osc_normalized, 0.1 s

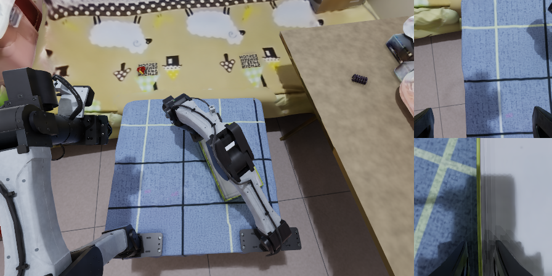R 407 -31 83, 16 -48 -86, -94 -34 2, 23. L 271 271 376, 47 0 -88, -3 -100 -1, 78. Camera -1 -6 865, 44 -3 -90, -4 -100 2

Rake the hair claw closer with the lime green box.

[0.002, 0.003, -0.003, 0.000, -0.005, 0.010, -0.29, 0.000, 0.000, 0.000, 0.000, 0.000, 0.000, 0.23]
